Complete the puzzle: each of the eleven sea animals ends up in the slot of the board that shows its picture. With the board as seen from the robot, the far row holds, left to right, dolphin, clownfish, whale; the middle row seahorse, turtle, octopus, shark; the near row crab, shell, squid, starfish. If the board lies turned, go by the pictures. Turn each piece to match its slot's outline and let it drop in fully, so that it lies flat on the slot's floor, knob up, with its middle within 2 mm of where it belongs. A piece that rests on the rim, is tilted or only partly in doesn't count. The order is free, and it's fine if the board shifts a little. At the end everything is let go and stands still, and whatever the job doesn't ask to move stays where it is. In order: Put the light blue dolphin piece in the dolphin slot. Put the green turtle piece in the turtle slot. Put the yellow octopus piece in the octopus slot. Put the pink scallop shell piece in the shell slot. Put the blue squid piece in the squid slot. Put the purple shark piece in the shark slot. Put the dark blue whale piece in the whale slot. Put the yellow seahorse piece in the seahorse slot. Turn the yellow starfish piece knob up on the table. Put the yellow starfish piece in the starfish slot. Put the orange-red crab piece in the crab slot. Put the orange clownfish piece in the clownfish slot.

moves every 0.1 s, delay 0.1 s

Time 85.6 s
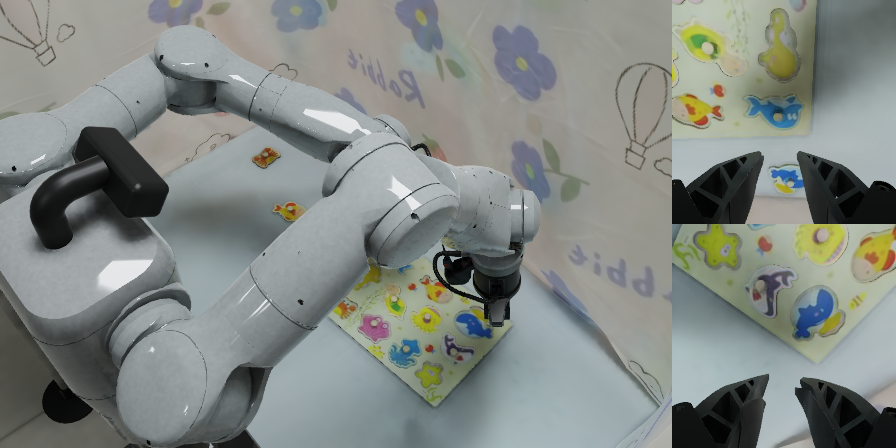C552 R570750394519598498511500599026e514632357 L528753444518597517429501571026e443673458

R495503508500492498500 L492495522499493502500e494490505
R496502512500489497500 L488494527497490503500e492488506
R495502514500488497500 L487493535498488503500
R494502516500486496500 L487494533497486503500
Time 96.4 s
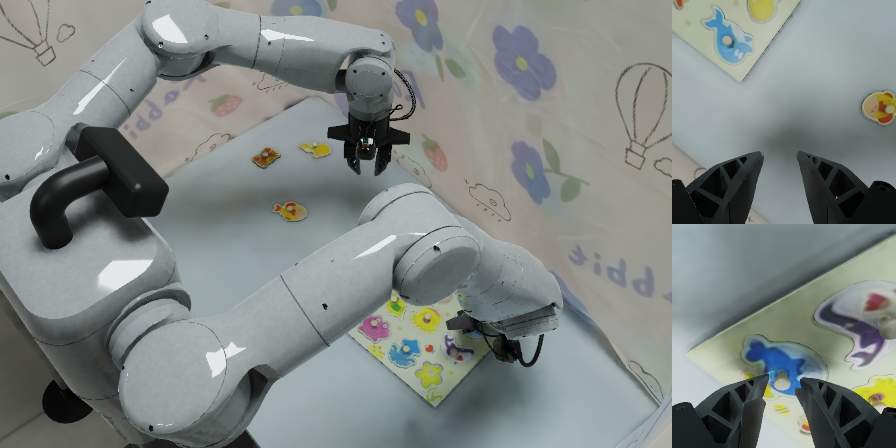C552 R564773404492592539403501477026e523653358 L516748470500600500401500513026e441659459

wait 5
Le505487494
Le511475486
L497499506e513472481
L497499505e515474478
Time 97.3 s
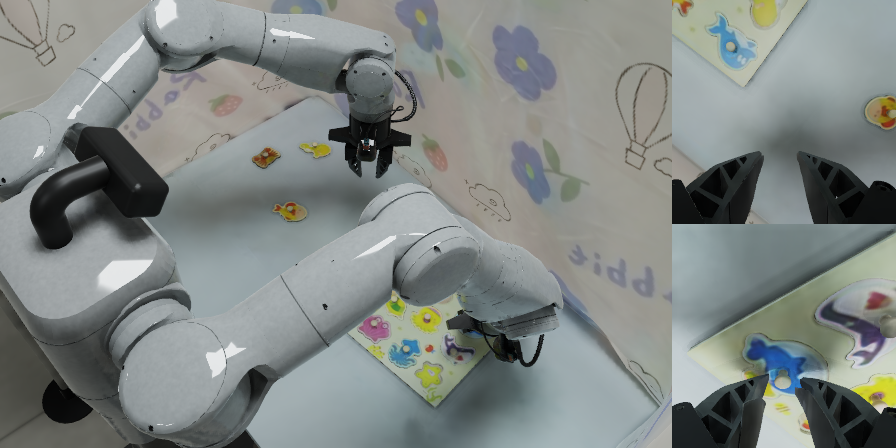C552 R564773405492591540403501477026e523653358 L516748469500600499401500513026e445653455

L502497503e518473473
L505494504e520474468
L504493506e521476465
L504493506501499498500e522479462
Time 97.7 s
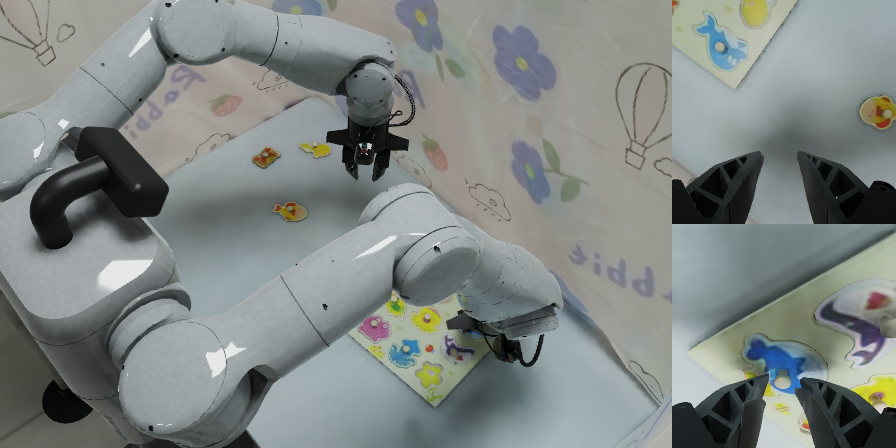C552 R564773405492591540403501477026e523653358 L515749469498600499401498514026e449647448

L504493505
L504493507502499498500
L506493504500498497500e510490481
L506494502500498497500e510490481
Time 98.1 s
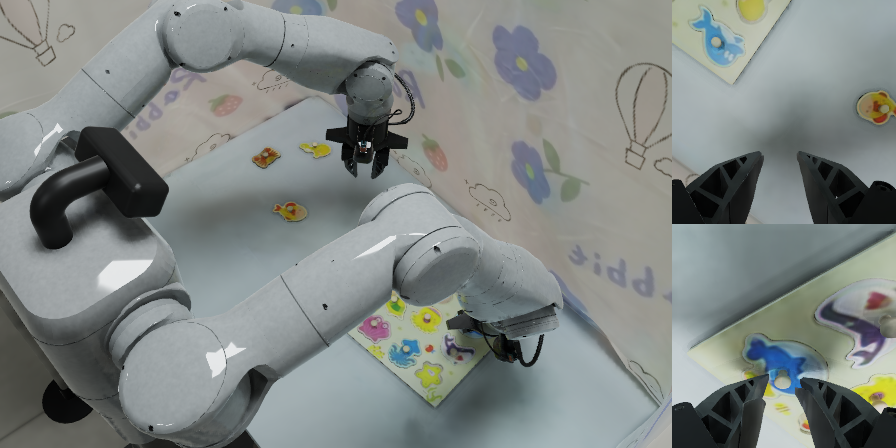C552 R564773405492591540403501477026e523653358 L515749469498600499401498515026e452645444

L505493506501498497500
L506492504500498497500
L507493503500499497500
L503495504
